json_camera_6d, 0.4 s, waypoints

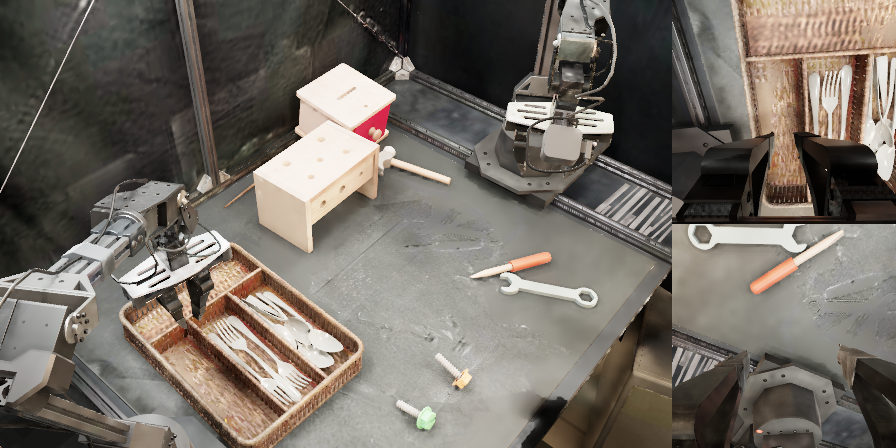R 327 -85 1088, 0 71 70, -98 -14 15, 59. L -210 134 996, 0 73 68, 76 -45 48, 15. Camera 917, 0 -72 -69
{"right": {"position": [0.327, -0.085, 1.088], "rotation": [-0.205, 0.687, -0.697, -0.979, -0.141, 0.150], "gripper": 0.059}, "left": {"position": [-0.210, 0.134, 0.996], "rotation": [-0.654, -0.512, 0.556, 0.756, -0.446, 0.479], "gripper": 0.015}}

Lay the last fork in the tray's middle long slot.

{"right": {"position": [0.327, -0.085, 1.089], "rotation": [-0.208, 0.686, -0.697, -0.978, -0.143, 0.152], "gripper": 0.059}, "left": {"position": [-0.233, 0.128, 0.983], "rotation": [-0.646, -0.519, 0.560, 0.764, -0.440, 0.473], "gripper": 0.060}}
